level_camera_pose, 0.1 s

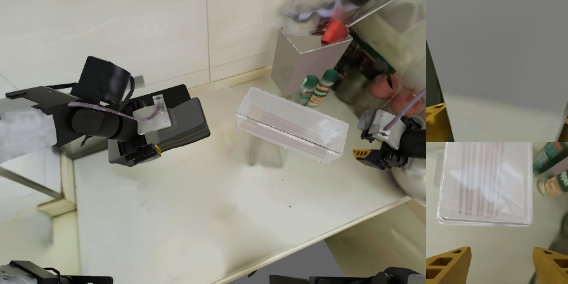R 349 460 261, -39 76 52, 40 -37 84, 57. L -157 463 282, 31 88 36, 31 27 -91, 77. Camera 546, -1 87 49, 100 1 0
R587615315461576552540463584057 L461616321531588536531527409077

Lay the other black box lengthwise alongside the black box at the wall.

R587615315461576552540463584056 L459620318528591531531522408037
